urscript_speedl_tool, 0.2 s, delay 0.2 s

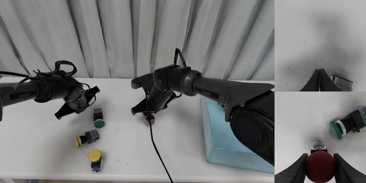R 48 494 455, -16 94 31, 89 0 46, 35. L -200 499 477, -9 87 48, 77 -24 59, 0. Camera 556, 0 66 75, 100 -1 0

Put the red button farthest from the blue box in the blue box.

speedl(in_tool([0.013, 0.002, -0.058, 0.00, 0.00, 0.00]), a=5) # right
rq_move(255) # right
speedl(in_tool([0.000, 0.000, 0.000, 0.00, 0.00, 0.00]), a=5) # left
rq_move(255) # left
